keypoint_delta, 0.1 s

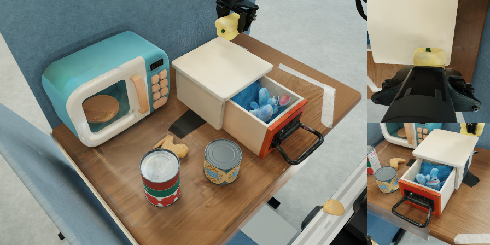R 103 306 548, 2 100 -1, -69 2 72, 41. Camera 457, 0 75 67, 100 0 0

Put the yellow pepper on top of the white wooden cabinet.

R476520486503499504503501490
